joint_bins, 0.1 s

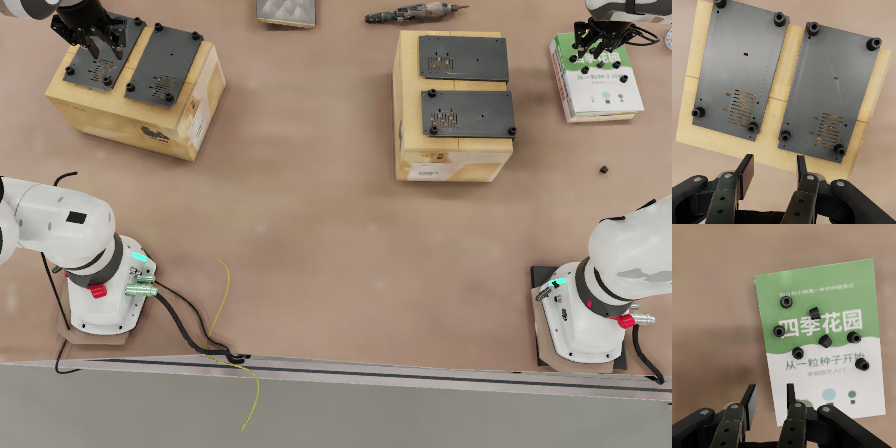R joints 0 11 -2 -126 0 136 0, 548 -544 150, -1 -2 -100, 0 -100 2, 32. L joints -9 -30 5 -148 3 118 -6, 378 509 294, 0 0 -100, 2 -100 0, 44. Camera -278 22 1205, 33 1 -94, 5 -100 1

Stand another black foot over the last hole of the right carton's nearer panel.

127 131 128 129 128 130 126 95 128 128 128 128 128 128 128 127
